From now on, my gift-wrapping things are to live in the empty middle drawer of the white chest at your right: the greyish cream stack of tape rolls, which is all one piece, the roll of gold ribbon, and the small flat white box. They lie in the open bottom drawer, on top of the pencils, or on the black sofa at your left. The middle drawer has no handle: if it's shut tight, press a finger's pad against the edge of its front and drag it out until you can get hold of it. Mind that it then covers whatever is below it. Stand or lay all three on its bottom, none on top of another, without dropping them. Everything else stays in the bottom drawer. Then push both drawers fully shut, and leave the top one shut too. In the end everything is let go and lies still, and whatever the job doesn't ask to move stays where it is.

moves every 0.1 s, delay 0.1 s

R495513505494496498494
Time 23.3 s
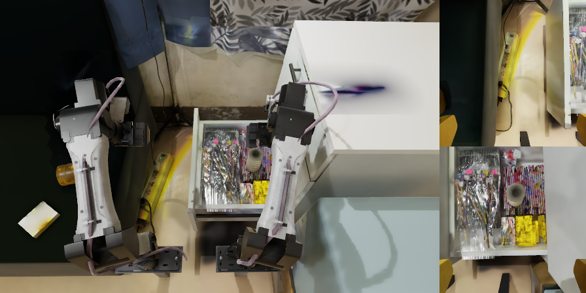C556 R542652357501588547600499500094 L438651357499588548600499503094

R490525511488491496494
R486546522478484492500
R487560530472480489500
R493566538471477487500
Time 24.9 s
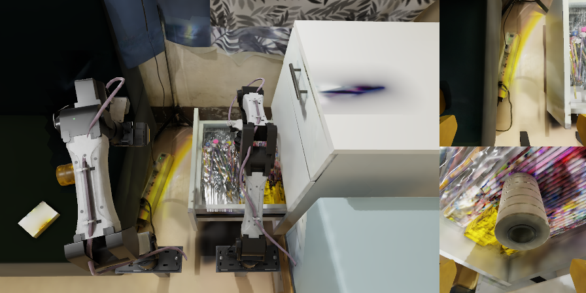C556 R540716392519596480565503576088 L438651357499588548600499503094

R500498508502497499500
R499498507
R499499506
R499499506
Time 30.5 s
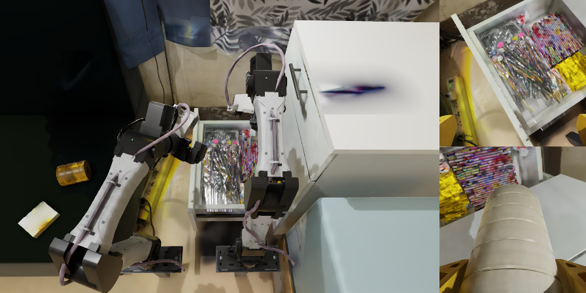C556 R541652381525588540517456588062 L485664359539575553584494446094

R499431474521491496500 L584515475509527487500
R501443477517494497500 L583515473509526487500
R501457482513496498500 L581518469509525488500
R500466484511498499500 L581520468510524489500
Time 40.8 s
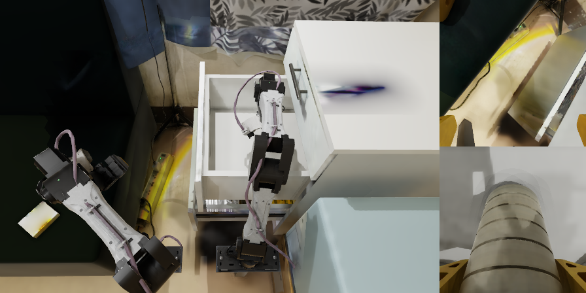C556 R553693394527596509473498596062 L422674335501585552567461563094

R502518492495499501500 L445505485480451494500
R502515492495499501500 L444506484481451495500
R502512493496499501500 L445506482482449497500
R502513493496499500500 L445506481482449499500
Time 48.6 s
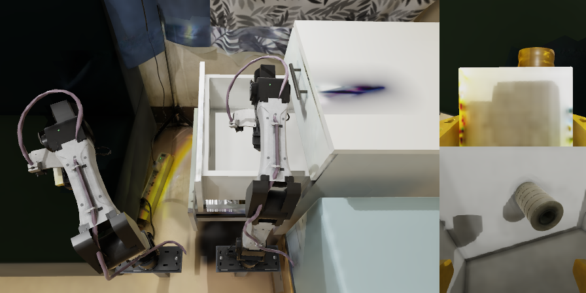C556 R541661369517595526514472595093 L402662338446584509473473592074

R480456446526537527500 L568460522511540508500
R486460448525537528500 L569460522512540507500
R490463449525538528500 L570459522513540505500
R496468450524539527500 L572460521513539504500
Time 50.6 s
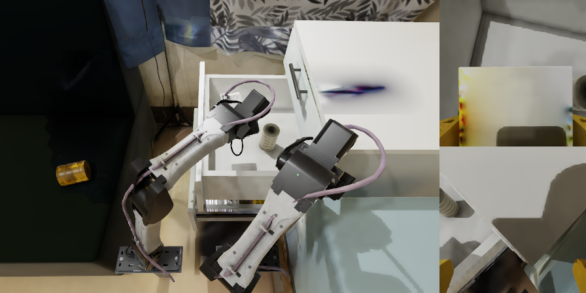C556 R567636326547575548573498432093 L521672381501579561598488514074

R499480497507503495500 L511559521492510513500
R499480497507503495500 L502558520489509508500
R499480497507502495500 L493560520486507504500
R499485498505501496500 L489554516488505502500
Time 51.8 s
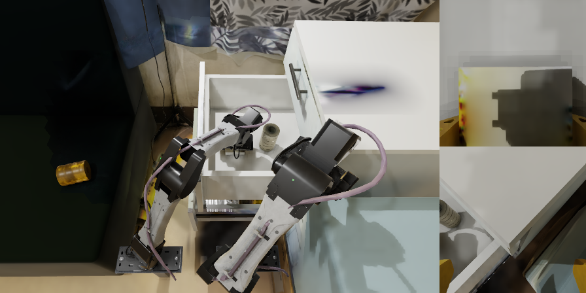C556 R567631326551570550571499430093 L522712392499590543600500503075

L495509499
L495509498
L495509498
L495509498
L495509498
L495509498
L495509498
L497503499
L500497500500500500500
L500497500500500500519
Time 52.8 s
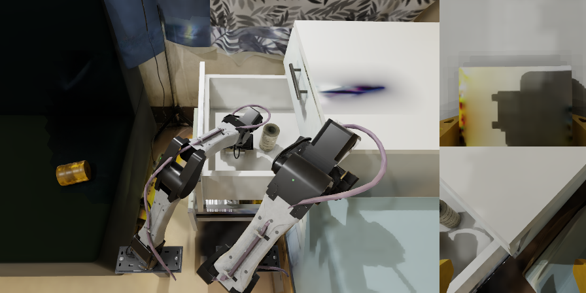C556 R567631326551570550571499430093 L522712393500590544600499502075

L500496500500500500519
L500494501500500500511
L500491501
L500477499
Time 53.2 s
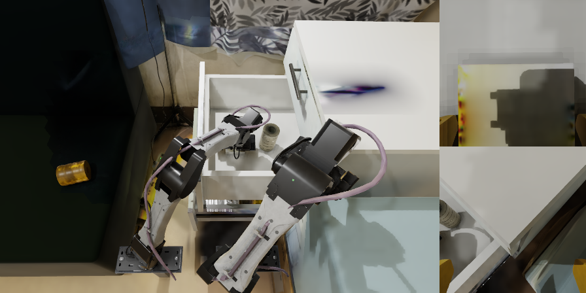C556 R567631326551570550571498430093 L521713392499591542600500502092

L501463498
L507441496507497497500
L513423494513495494500
L515404490520492490500
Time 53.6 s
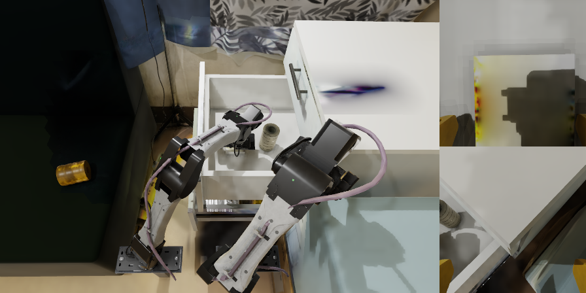C556 R567631326551570550571498430093 L521707390495592539600504503092

L517387486525489486500
L507378486526487482500
L495378487525486480500
L478385487522486479500
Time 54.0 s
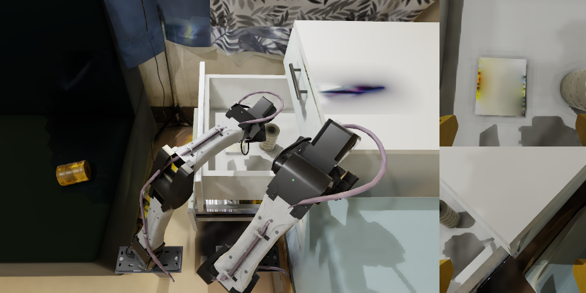C556 R567631326551570550571498430093 L526683385502584554599492509092

L467391486519487479500
L453401484517488481500
L442407484515488482500
L424427485511484486500
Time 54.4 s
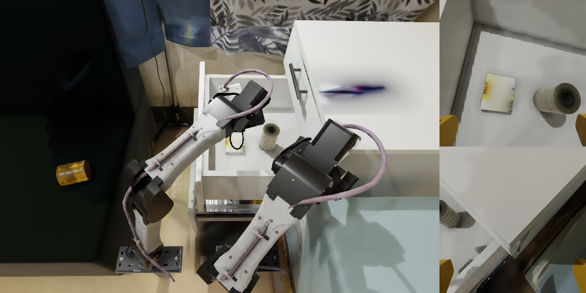C556 R567631326551570550571498430093 L516651381510571569594470517092

L416446484507482489500
L413469482502479492500
L412487481498477494500
L414500481496475495500
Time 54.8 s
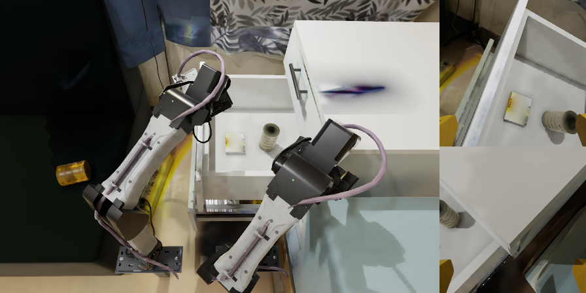C556 R567631326551570550571498430093 L487639377499569572586463537092

L415506480496473496500
L416510478495471496500
L417513476495469497500
L418517476494468497500
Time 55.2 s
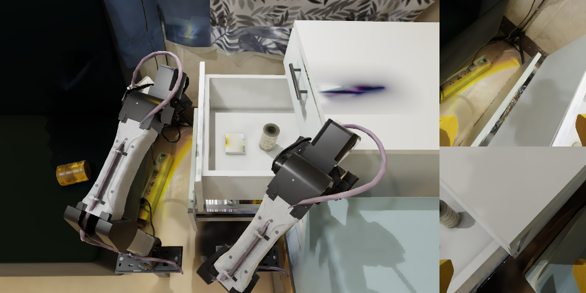C556 R567631326551570550571498430093 L458645373478576562568467565092

L420520475493467498500
L422522474492465498500
L424524474492465499500
L425530475490464499500
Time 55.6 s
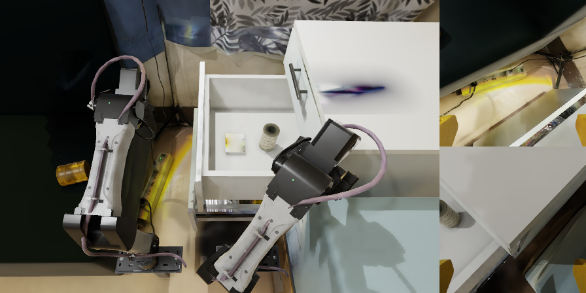C556 R567631326551570550571498430093 L434652367462582544542474587092

L425536475488464498500
L427540474487464497500
L430541473487465497500
L442539476488470497500
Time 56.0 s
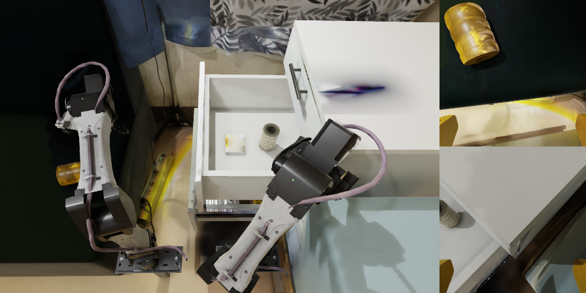C556 R567631326551570550571498430093 L408665361454588514504487599092

L451536478489474497500
L466525483493480498500
L475514487496485500500
L486501493499491502500
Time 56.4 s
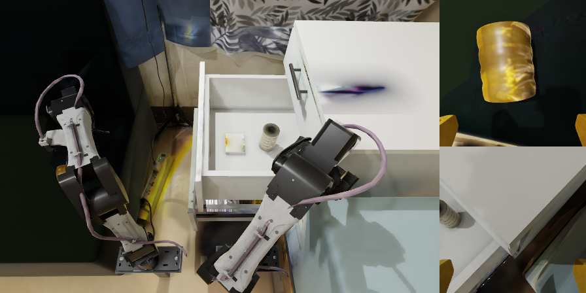C556 R567631326551570550571498430093 L392681355461591489476502597092

L492493496501495504500
L495490497502497504500
L496489497502497504500
L496489497501498504500
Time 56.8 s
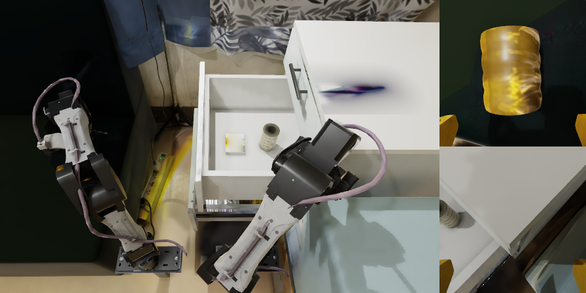C556 R567631326551570550571498430093 L391682354462591487474503596092

L496489497502498504500
L496490497502498504500
L497491497501498503500
L499492498
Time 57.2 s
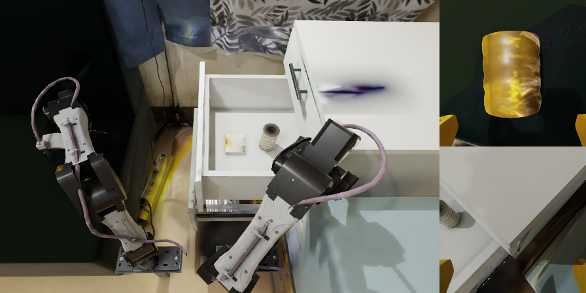C556 R567631326551570550571498430093 L390681354460591486472502596092

L500493499
L500496499
L501496500
L501497500
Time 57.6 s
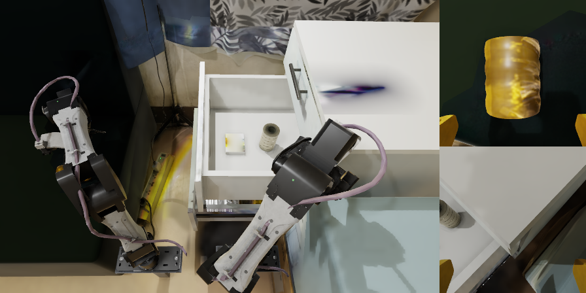C556 R567631326551570550571498430093 L390680353459590486471501596092

hold
hold
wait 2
L495514495
L490528490501499500500
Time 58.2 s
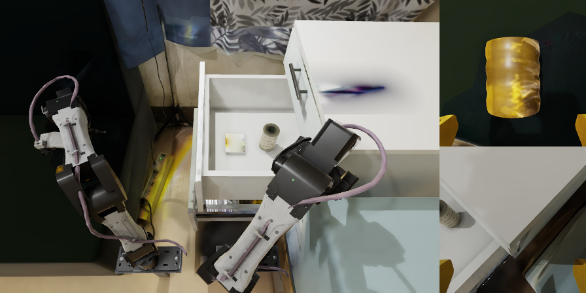C556 R567631326551570550571498430093 L389680354458590488471500596092

L486543486
L486551486495500497500
L489547491495502496500
L491542493495503496500
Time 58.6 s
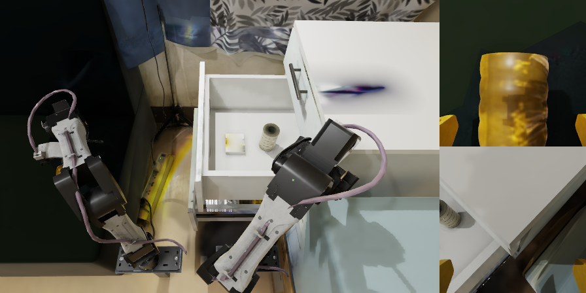C556 R567631326551570550571498430093 L383690351456589489467495594092

L496533494494503495500
L501527495494503495500
L503523497494503495495
L503522497495503495495
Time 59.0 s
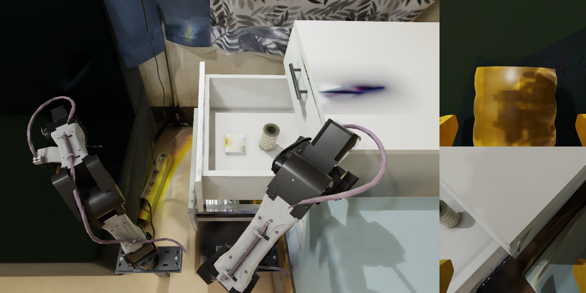C556 R567631326551570550571498430093 L382693350456589489467495594092

L503522497495503495491
L503522497495503495491
L503518497496502495491
L502511499498501497491
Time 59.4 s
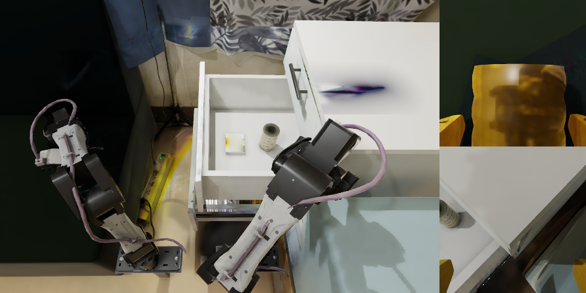C556 R567631326551570550571498430093 L382696349458590487469499595080

L501508500499500499491
L501510500500500499491
L501509499499500499491
L502509499499500499495
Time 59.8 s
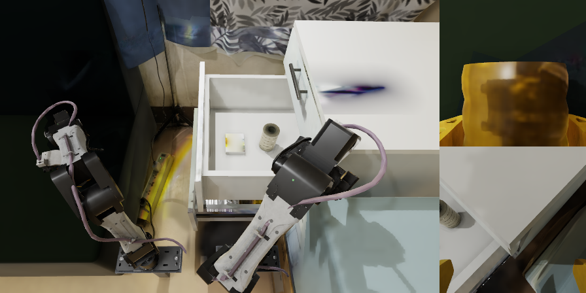C556 R567631326551570550571498430093 L382698350458590487470500595071

L502509498499500499495
L502509498499499499495
L502509498499499499506
L502509498
